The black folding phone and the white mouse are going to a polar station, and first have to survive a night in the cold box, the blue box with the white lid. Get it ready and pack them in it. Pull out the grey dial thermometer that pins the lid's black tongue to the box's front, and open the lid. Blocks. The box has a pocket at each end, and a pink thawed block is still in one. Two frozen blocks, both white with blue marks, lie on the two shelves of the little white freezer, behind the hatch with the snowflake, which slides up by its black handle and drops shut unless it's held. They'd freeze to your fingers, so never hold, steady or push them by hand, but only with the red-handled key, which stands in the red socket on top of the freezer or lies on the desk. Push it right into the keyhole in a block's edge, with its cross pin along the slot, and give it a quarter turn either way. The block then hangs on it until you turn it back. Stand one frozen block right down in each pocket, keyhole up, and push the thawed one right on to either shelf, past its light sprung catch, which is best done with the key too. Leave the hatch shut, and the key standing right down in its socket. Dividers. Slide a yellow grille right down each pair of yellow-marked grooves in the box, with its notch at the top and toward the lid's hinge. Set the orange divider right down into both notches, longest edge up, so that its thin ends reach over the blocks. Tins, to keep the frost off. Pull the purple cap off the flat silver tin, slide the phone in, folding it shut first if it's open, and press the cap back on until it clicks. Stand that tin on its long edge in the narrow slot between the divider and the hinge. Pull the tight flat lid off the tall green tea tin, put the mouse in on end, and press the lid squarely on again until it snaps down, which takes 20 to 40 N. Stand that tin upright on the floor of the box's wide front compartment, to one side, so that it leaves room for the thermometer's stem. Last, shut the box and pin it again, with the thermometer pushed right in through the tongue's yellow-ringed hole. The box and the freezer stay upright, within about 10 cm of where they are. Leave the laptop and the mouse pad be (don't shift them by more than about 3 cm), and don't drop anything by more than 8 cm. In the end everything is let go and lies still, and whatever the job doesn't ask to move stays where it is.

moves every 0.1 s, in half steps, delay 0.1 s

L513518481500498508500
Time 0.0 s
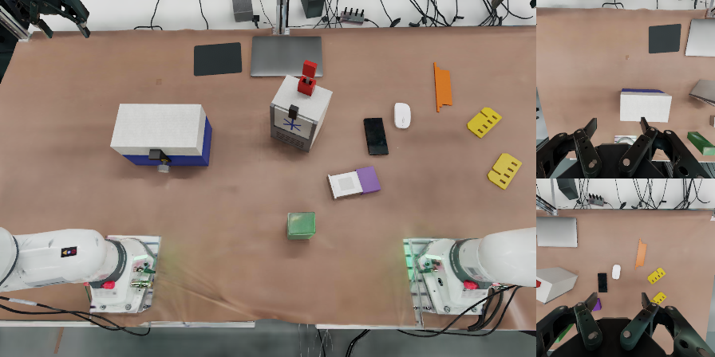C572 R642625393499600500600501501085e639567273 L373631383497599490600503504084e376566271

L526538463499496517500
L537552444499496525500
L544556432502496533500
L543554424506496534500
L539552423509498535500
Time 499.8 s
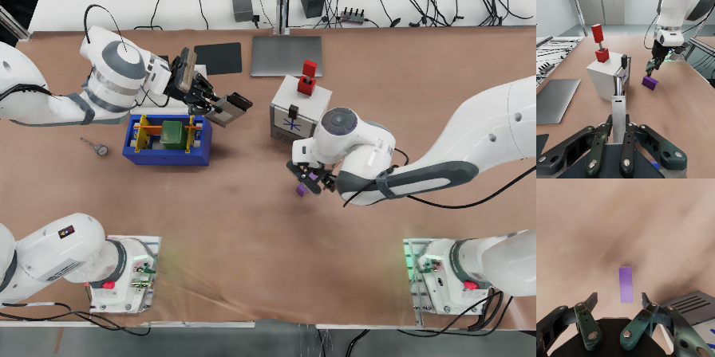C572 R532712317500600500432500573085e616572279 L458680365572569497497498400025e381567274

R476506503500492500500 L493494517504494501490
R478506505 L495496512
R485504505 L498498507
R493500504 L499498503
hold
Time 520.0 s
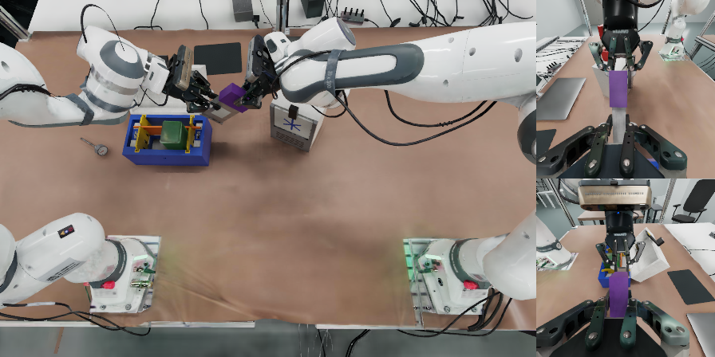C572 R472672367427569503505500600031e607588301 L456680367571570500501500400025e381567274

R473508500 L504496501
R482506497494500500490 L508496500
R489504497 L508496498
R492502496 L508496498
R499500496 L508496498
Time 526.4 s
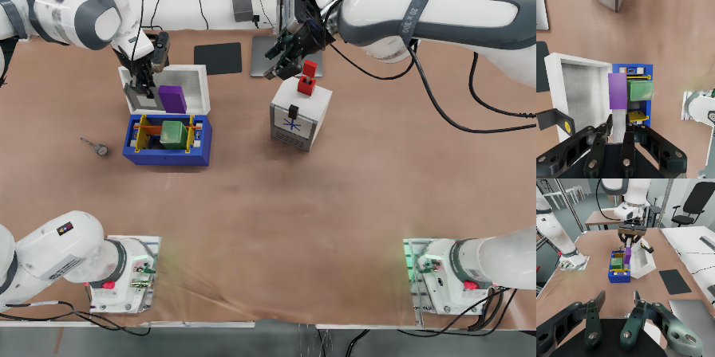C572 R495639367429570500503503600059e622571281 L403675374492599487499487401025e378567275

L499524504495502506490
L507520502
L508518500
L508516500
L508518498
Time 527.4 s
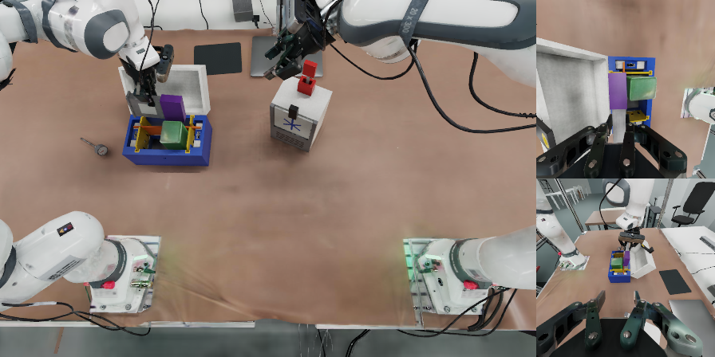C572 R495639367429570500503503600059e622571281 L401684373488598483500483401025e374569280

L508508504
L508506506
L508504506
L508504504
L505504503
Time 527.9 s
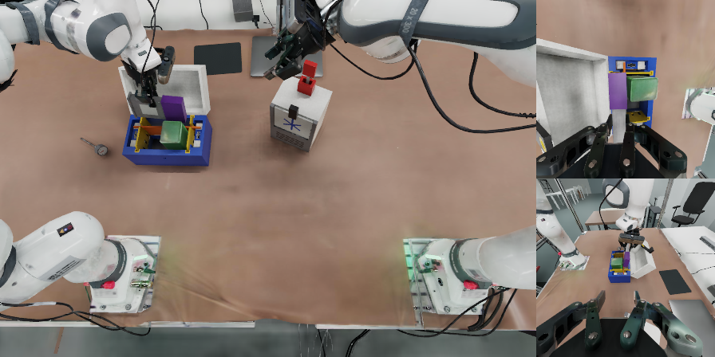C572 R495639367429570500503503600059e622571281 L402685373488598484499484401025e374569280

hold
hold
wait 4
L497512497
L496524493499502498490
L496534493
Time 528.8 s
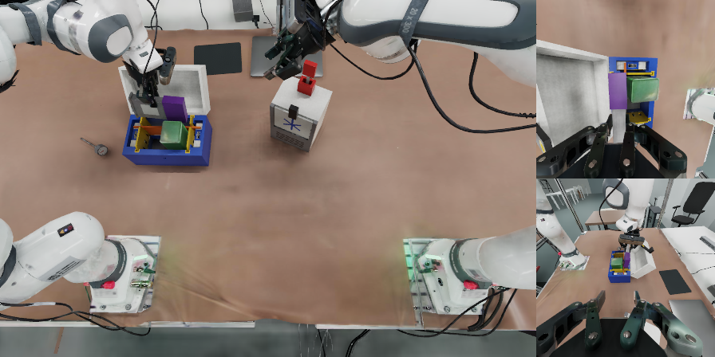C572 R495639367429570500503503600059e622571281 L402686373488598485499484401025e374569281

L496540495
L502534499500498500490
L509526503500494500490
L514516506500490500490
L515510508500488500490
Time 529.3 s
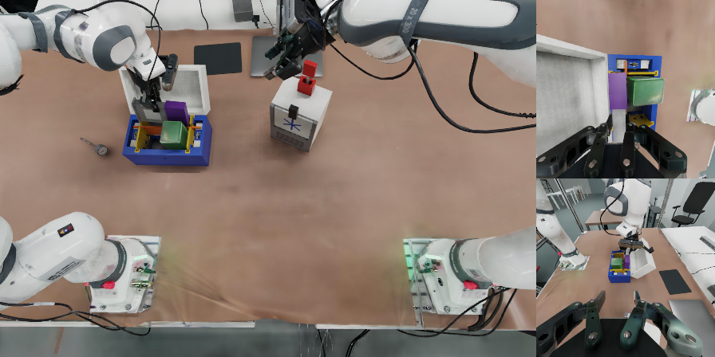C572 R495639367429570500503503600059e622571281 L402692373488598484500484401025e373570283

L509508508501492496490
L504514505499496490490
L499520503499498484490
L496524499498500480490
L493520498497502478490
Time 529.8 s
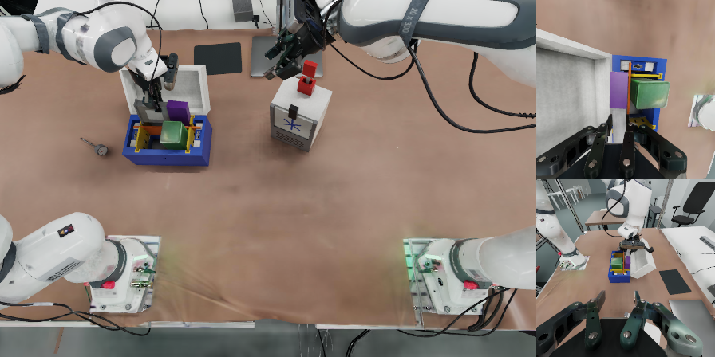C572 R495639367429570500503503600059e622571281 L402694374491598485504485401025e372571285

L493516498498502480490
L494510502498504482490
L497506505500506485490
L498506507500508487490
L496508508500510487490
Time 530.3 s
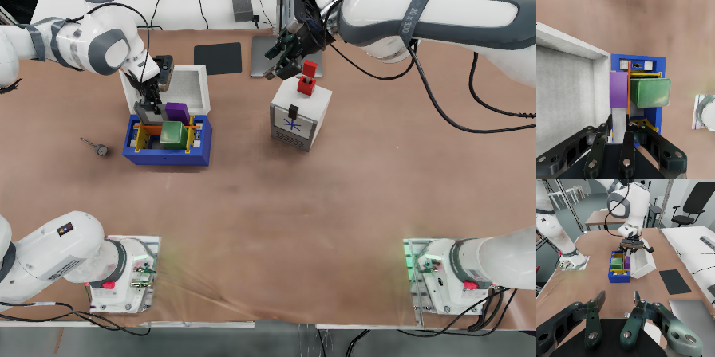C572 R495639367429570500503503600059e622571281 L400696374497599484501484401025e370571285

L498510501511506488490
L498510494519504488490
L498506492522502491490
L495498491524502495490
L495490491525502499490
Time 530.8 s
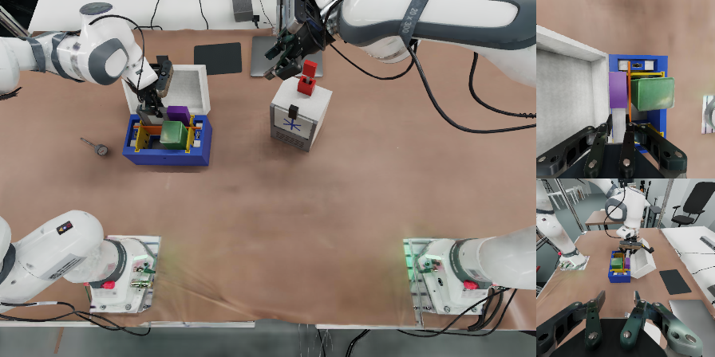C572 R495639367429570500503503600059e622571281 L401700373502599489498489401025e370570284

L495490489525502499490
L494490487525500499490
L494490487518500498490
L493488490513502500490
L493488492507502502490
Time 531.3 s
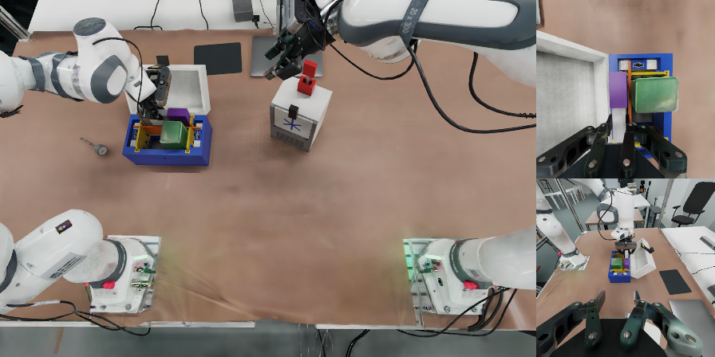C572 R495639367429570500503503600059e622571281 L401701372503600501498501400025e375568277

L494488494
L494490495
L494490495
L494490494
L494492495
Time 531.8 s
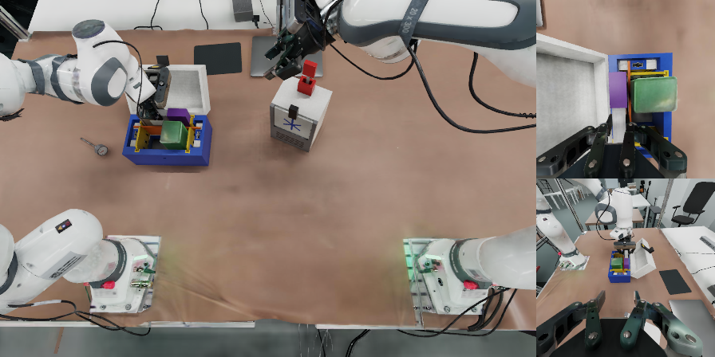C572 R495639367429570500503503600059e622571281 L401701371503600502497502400025e377567275

L494494495
L496498499
hold
hold
hold
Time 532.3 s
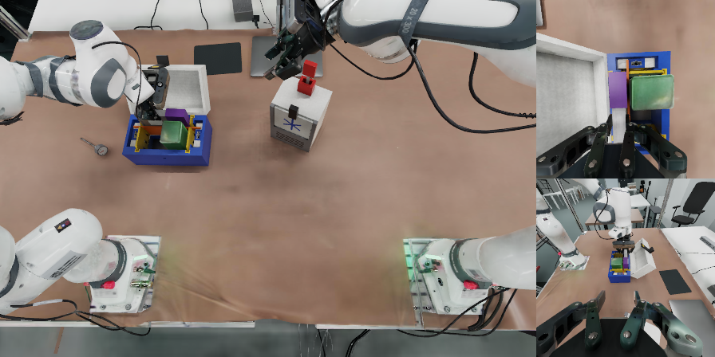C572 R495639367429570500503503600059e622571281 L400700370502600503497503400025e378567273

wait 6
L501516502499500496490
L501528502
L501536502
L501534502
L501532502499500498490
L503528501
L502526499
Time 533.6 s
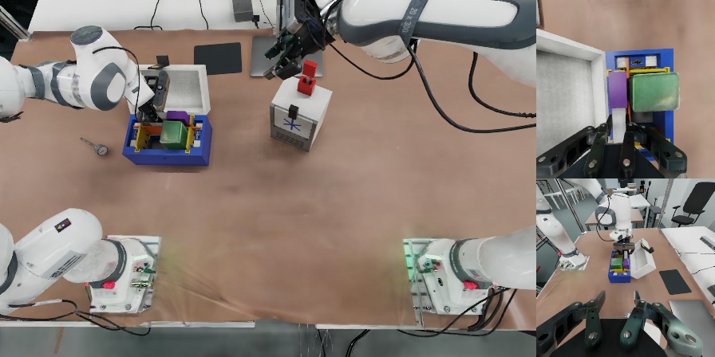C572 R495639367429570500503503600059e621571281 L399704371505600503496503400025e375567276

L502526499
L502526499500498500490
L502526499
L502522499
L503516497
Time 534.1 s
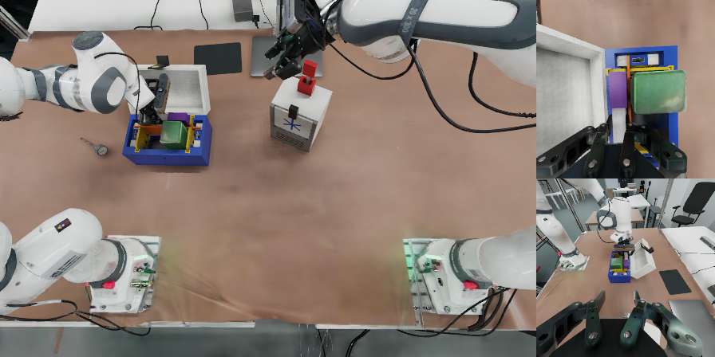C572 R495639367429570500503503600059e621571281 L399707371506600503496503400025e372569279

L503512497
L503508497
L503506497
L504506499
L504506499
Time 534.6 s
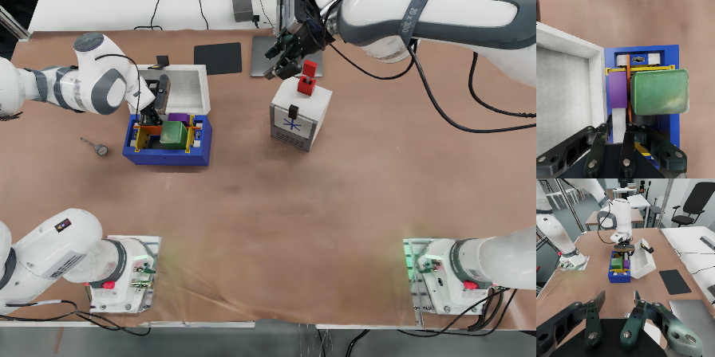C572 R495639367429570500503503600059e621571281 L399708371507600503497503400025e371569280

L504504499
L502504499
hold
L502500499500500500514
L502500499500500500513
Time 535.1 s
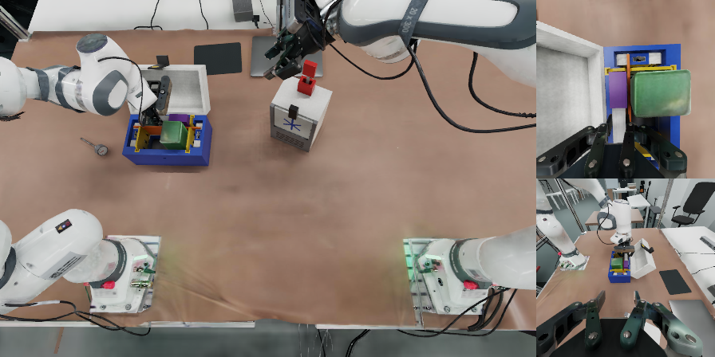C572 R495639367429570500503503600059e621571281 L399709371505600503497503400025e371569281

L502500499500500500513
L501500497500500500506
L499500496
L499502496
L499500496
L499500496
L499500496
L499502496
L499500496
L499502496
L499502496
L499500496
L499500496
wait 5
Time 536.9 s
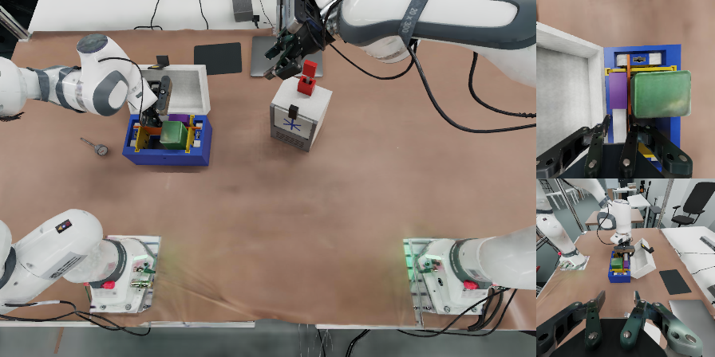C572 R495639367429570500503503600059e621571281 L400709371505600503497504400038e371569281

L497480499500500500518
L497458499500500500518
L496440499500500500516
L492424500
L489398505501496504500
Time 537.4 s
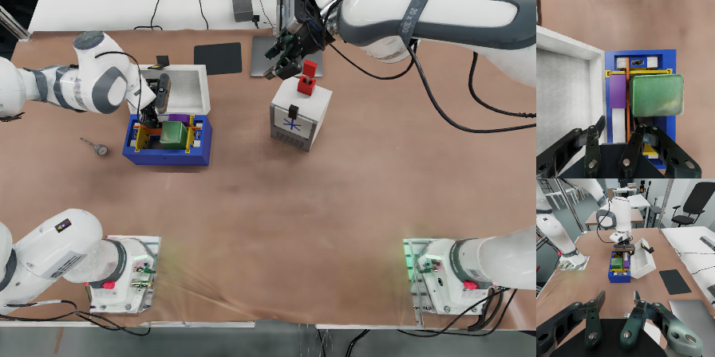C572 R495639367429570500503503600059e621571281 L400705370506600502498502400056e374568277

L490376509503490503500
L492366521503476501500
L495364531503466501500
L497376539502456499500
L501388544501450496500
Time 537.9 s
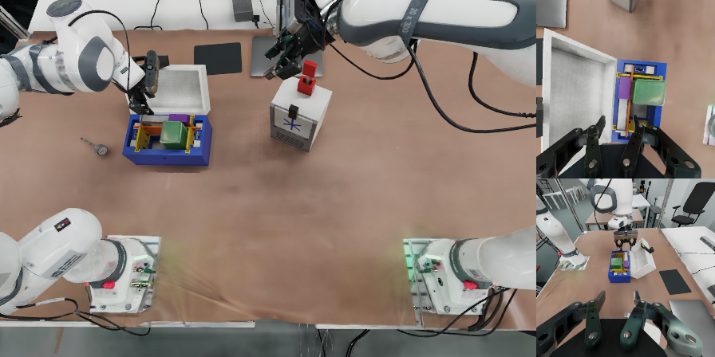C572 R495639367429570500503503600059e621571281 L399685372504600503512502401055e386565265

L503406549501448491500
L504418553501448489500
L505428555500448487500
L508436558500448487500
L511446564500448487500
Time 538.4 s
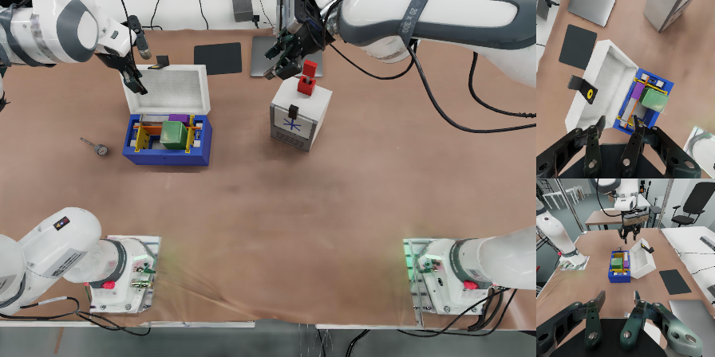C572 R495639367429570500503503600059e621571281 L398669379504600506544503410055e388565262

L513454569500448487500
L511466576501448489500
L510472579501450489500
L511482582501450489500
L513490584503450489500
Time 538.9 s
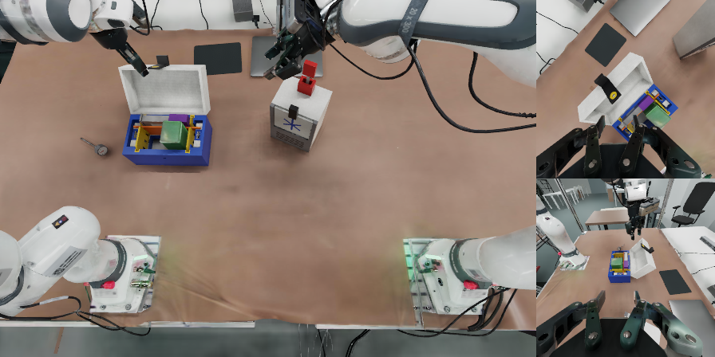C572 R495639367429570500503503600059e621571281 L399662388503600509573505431055e384566267

L515500583505450488500
L519508582507450487500
L523518581511452488500
L526524576513452488500
L522530573514452490500
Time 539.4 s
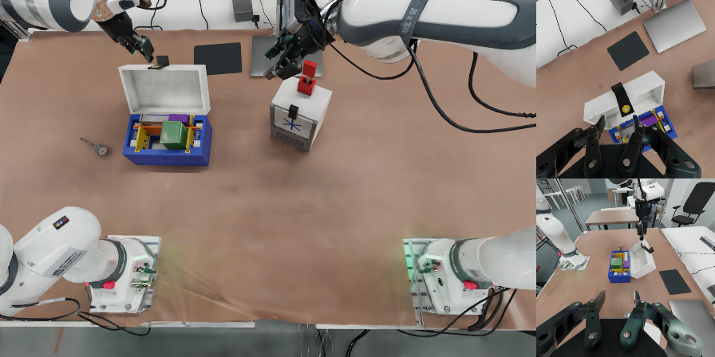C572 R495639367429570500503503600059e621571281 L400663399501599514592505460055e374568276

L519534569514452490500
L519542569514452490500
L520552571515452489500
L517562562512468490500
L514566552506482492500
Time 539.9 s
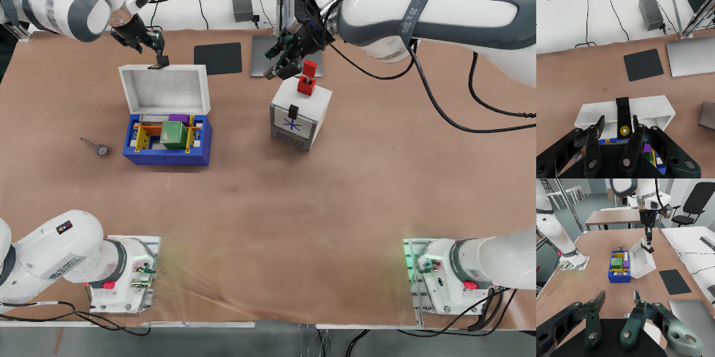C572 R495639367429570500503503600059e621571281 L403670408498597523600504491055e370570284

L509562543502494493500
L506552538502498493500
L506542538503498495500
L504530534
L506524532
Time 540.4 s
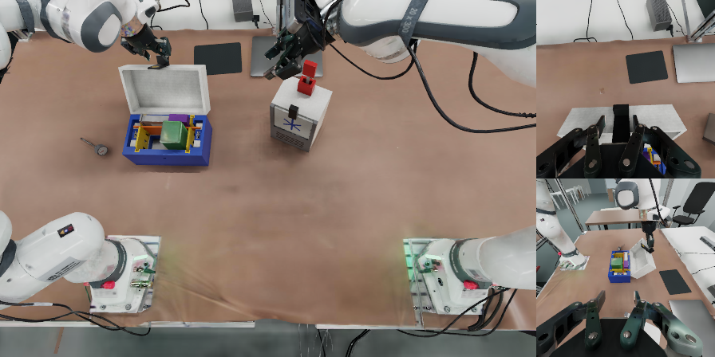C572 R495639367429570500503503600059e621571281 L404680411499597523600502497055e367574290

L508522531
L505522530
L505524530
L505526530
L505522530
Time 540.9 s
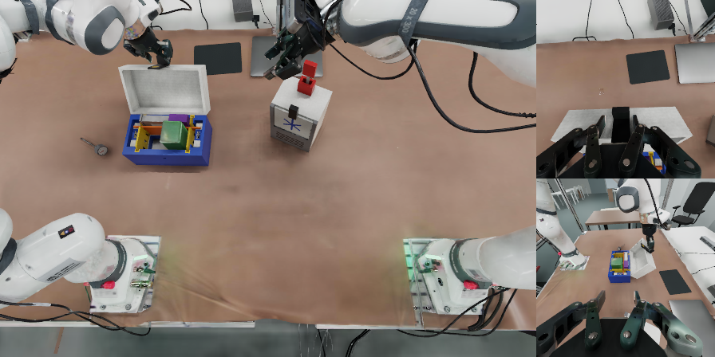C572 R495639367429570500503503600059e621571281 L404683412499597523600502497055e367575292

L507518529
L506512527
L506508525
L506508525
L506508525
